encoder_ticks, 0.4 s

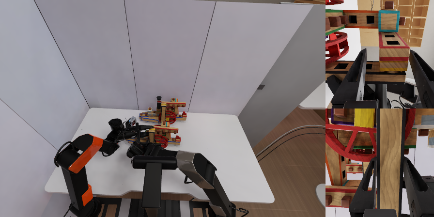R joints 68 122 -96 30 -57 -129, 300 36 130, 86 -2 -50, 3 100 1, 31. L joints -25 105 -41 -63 -51 -87, 329 38 191, 24 -97 -4, 2 -3 100, 52. Camera -100 -13 808, 70 -1 -72, 3 -100 4
2823,3438,953,2387,1405,585,31,1760,3248,1578,1329,1465,1061,52

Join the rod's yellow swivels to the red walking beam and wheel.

2823,3438,953,2387,1404,585,0,1822,3193,1597,1401,1412,1130,53
